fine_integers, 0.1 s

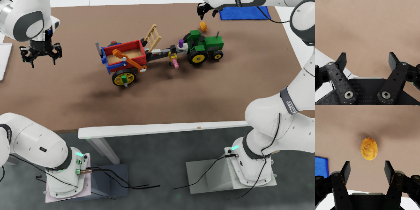R 676 -302 102, 18 2 -98, -19 98 -2, 64. L 339 459 184, -9 33 -94, 39 -86 -34, 78. Camera -235 17 914, 44 -3 -90, -6 -100 0
67629,-30200,10186,-2800,29486,11,6424,33925,45879,18442,-27340,-5835,344,7757

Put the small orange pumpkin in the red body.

67922,-29672,9513,-2514,29490,257,6483,33928,45900,18442,-27340,-5816,342,7821
